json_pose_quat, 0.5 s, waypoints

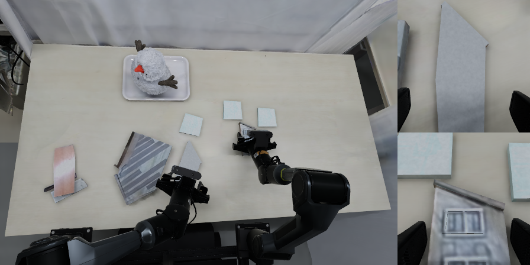R 373 -316 18, 73 2 -68, 3 -100 1, 75. L 195 -57 98, 47 -16 -87, -32 -95 0, 93. Camera 154 -1 871, 25 -13 -96, -1 -99 13
{"right": {"position": [0.373, -0.316, 0.018], "rotation": [0.003, -0.917, -0.017, -0.399], "gripper": 0.075}, "left": {"position": [0.195, -0.057, 0.098], "rotation": [0.043, 0.954, -0.155, 0.252], "gripper": 0.093}}

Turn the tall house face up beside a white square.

{"right": {"position": [0.365, -0.317, 0.044], "rotation": [-0.002, -0.917, -0.019, -0.399], "gripper": 0.083}, "left": {"position": [0.214, -0.064, 0.035], "rotation": [0.042, 0.955, -0.152, 0.253], "gripper": 0.094}}
